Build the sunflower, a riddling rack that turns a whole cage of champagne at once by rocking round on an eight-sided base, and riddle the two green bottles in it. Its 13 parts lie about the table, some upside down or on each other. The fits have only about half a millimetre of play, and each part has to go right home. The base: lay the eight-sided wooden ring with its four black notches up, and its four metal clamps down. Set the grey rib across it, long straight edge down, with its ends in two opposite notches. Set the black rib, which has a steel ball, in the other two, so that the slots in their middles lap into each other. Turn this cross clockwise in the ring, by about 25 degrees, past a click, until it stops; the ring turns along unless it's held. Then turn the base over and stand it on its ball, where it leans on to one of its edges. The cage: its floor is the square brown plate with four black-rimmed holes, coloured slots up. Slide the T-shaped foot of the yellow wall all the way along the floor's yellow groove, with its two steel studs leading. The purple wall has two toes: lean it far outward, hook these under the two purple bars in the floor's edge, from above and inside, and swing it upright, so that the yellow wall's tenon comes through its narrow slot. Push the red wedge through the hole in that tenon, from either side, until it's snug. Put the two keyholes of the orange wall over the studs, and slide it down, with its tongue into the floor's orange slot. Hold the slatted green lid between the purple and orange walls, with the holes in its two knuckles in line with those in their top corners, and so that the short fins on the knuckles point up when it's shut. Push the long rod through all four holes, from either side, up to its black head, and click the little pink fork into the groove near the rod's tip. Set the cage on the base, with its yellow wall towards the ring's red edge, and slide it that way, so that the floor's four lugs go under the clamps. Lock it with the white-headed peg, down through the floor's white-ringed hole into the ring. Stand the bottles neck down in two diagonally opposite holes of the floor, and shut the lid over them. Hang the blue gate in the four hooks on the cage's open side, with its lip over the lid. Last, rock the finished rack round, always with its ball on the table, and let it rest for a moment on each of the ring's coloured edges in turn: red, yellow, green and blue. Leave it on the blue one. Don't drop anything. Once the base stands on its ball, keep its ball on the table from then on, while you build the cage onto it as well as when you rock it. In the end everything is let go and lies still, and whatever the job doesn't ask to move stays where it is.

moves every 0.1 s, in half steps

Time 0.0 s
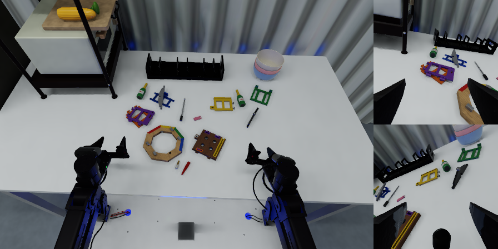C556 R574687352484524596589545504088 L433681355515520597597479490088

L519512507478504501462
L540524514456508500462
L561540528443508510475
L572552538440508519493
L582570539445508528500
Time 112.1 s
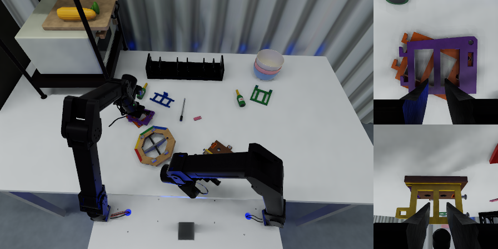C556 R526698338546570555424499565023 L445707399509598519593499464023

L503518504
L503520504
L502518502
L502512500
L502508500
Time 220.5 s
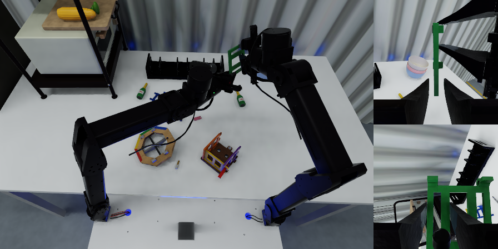C556 R544612399473539588518592465031 L541624385569513572570462440021

L503506504
L502508502
L504508501
L504508501
L504508501
L502506500
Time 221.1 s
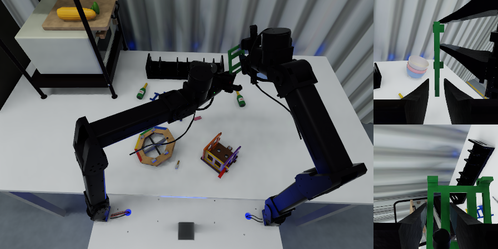C556 R544612399473539588518592465031 L541625386568513572570462440021

hold
hold
hold
L500500500500500500479
L500500500500500500479
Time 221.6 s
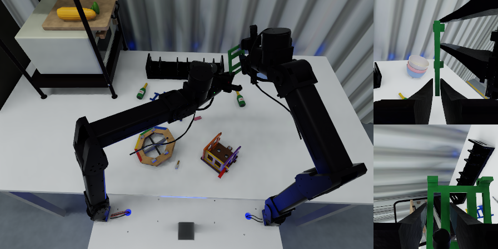C556 R544612399473539588518592465031 L541625386569514572570462440008

L500500500500500500491
L500500500500500500495
L500500500500500500495
L500500500500500500495
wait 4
R500500500500500500515
R500500500500500500515
R500500500500500500513
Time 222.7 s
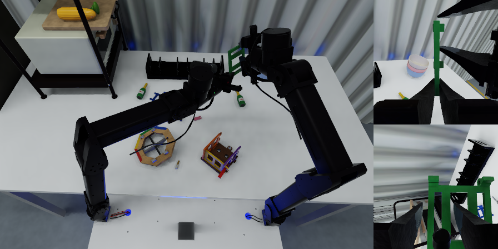C556 R545612399473539588518592465044 L541625386569514571570462440006

hold
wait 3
R502494488
R507488477
R505492479
R503498490
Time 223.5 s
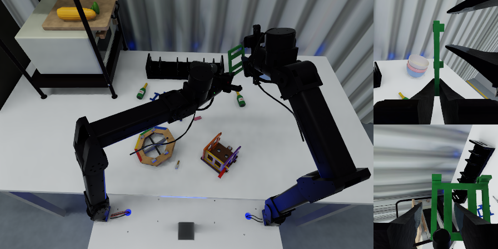C556 R546609396473538588518592466045 L541625386569514571570462440006

R500506498 L480518485498504514495
R498506498 L461538469494506529495
R498506498 L425564444487512550495
R498506498 L401580429485516563495
R498504500 L382548448495510576495
